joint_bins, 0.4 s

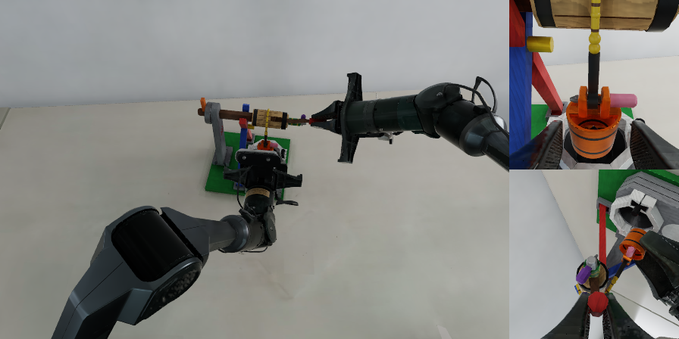R joints 7 105 -74 62 42 54, 447 -125 214, 48 64 -60, -85 17 -50, 11. L joints -44 133 -72 -54 -49 27, 452 -22 98, 95 -16 -27, -17 -99 -1, 50. Camera -2 27 714, 56 -3 -83, -5 -100 0

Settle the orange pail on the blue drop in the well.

128 128 128 128 128 128 0 129 130 125 129 129 128 129
